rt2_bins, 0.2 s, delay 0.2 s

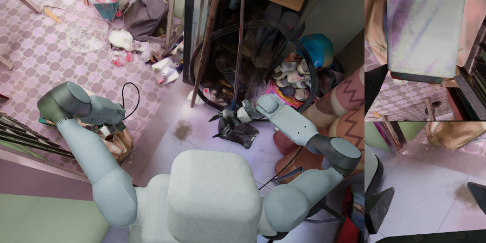R 384 -70 313, -27 79 -55, 96 19 -19, 91. L 407 532 211, 12 52 -85, -82 53 21, 100. Camera 3 53 1427, 35 2 -94, 7 -100 1

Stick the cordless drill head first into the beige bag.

0 128 128 128 128 128 128 25 127 120 141 128 128 127 0
